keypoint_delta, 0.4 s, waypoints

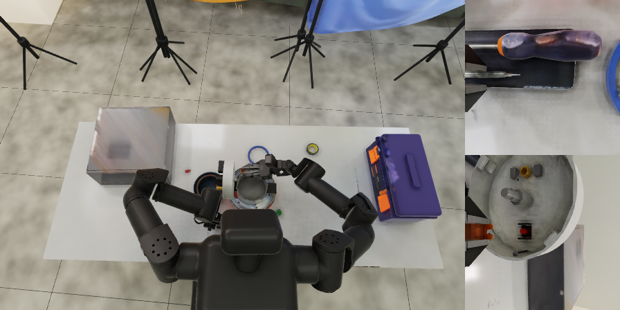R 56 1211 421, -93 38 6, 6 -1 100, 18. L -98 1367 205, 0 100 -2, -26 -2 -97, 16. Camera 1404, 0 92 38, 100 0 0

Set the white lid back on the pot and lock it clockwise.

R500500500501500518499500483 L459434539581471424563497500
